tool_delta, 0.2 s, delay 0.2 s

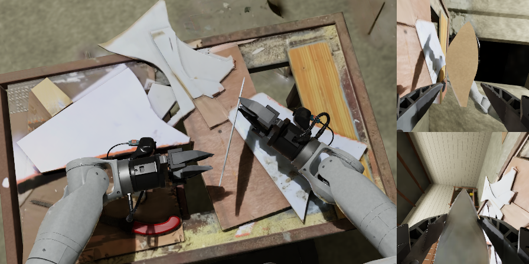R 96 1033 336, -78 -3 63, 2 100 7, 65. L 18 1028 211, 98 4 20, 2 -100 10, 78. Camera 1205, 0 97 26, 100 0 0

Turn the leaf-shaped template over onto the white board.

R500500500500500500485 L498498530499500501501
